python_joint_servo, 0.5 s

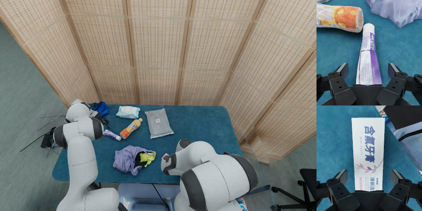R joints -7 -10 25 -175 18 165 83, 281 -191 55, 0 0 -100, -79 61 0, 79. L joints 14 52 13 -82 -36 91 111, 560 376 38, -31 -64 -70, -90 43 1, 72. Camera -118 -42 1146, 66 0 -75, 2 -100 1
right.servo_j([-0.126, -0.178, 0.434, -3.061, 0.312, 2.884, 1.445])
right.gripper.move(0.079)
left.servo_j([0.248, 0.901, 0.234, -1.428, -0.633, 1.591, 1.941])
left.gripper.move(0.072)

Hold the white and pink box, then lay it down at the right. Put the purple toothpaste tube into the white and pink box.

right.servo_j([-0.227, -0.073, 0.506, -3.053, 0.240, 2.983, 1.484])
left.servo_j([0.233, 0.890, 0.228, -1.481, -0.643, 1.639, 1.954])
left.gripper.move(0.073)
